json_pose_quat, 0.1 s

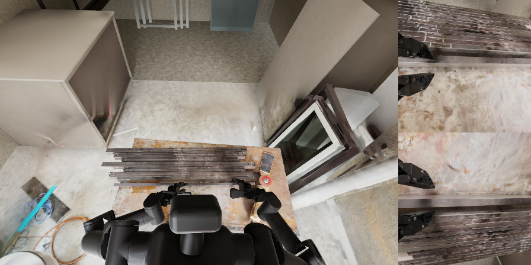R 433 -239 37, 52 37 -77, 82 4 57, 43. L 395 83 42, 57 -33 -76, -81 -4 -59, 27. Camera -85 -14 1231, 62 1 -79, 3 -100 2
{"right": {"position": [0.433, -0.239, 0.037], "rotation": [0.083, 0.611, 0.715, 0.328], "gripper": 0.043}, "left": {"position": [0.395, 0.083, 0.042], "rotation": [0.100, -0.639, 0.686, -0.335], "gripper": 0.027}}

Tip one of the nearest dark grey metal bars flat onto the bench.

{"right": {"position": [0.430, -0.239, 0.034], "rotation": [0.086, 0.610, 0.715, 0.331], "gripper": 0.029}, "left": {"position": [0.387, 0.084, 0.036], "rotation": [0.095, -0.643, 0.687, -0.326], "gripper": 0.028}}
